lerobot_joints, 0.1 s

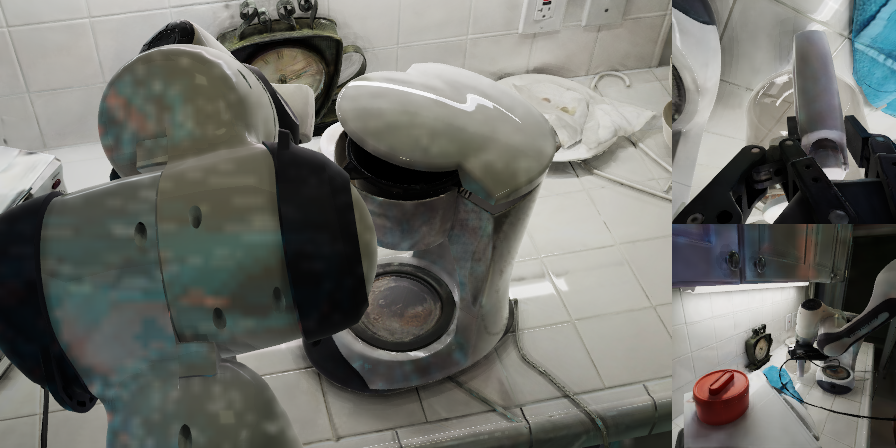R joints 34 11 -43 -124 -30 145 80, 603 -150 112, 21 -43 -88, 90 45 0, 39. Camera -215 14 920, 67 -17 -72, -25 -97 0
{"j1.pos": 33.6, "j2.pos": 10.9, "j3.pos": -43.0, "j4.pos": -124.4, "j5.pos": -30.2, "j6.pos": 145.5, "j7.pos": 80.5, "grip.pos": 44}

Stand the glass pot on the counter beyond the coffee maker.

{"j1.pos": 32.4, "j2.pos": 11.4, "j3.pos": -43.7, "j4.pos": -124.9, "j5.pos": -30.5, "j6.pos": 147.1, "j7.pos": 79.9, "grip.pos": 63}
